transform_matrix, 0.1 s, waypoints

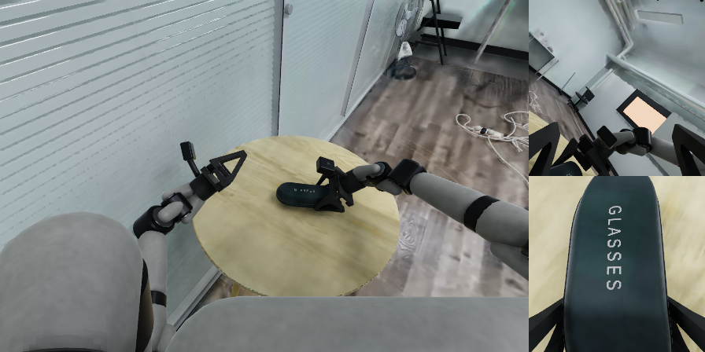R 537 -92 28, 7 70 -71, 99 -11 -1, 71. L 529 115 194, 48 -77 41, -71 -8 70, 89. Base. Camera 62 59 610, 70 0 -72, 0 -100 0
right matrix: 0.081 0.994 0.068 0.537 0.705 -0.105 0.701 -0.092 0.705 -0.009 -0.710 0.028; gripper: 0.071
left matrix: 0.507 -0.713 0.485 0.529 0.628 -0.080 -0.774 0.115 0.591 0.696 0.407 0.194; gripper: 0.089
base: 0.000 0.000 0.000

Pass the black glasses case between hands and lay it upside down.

right matrix: 0.121 0.990 0.071 0.537 0.642 -0.133 0.755 -0.083 0.757 -0.046 -0.652 0.053; gripper: 0.064
left matrix: 0.498 -0.714 0.492 0.529 0.631 -0.091 -0.770 0.115 0.594 0.695 0.406 0.194
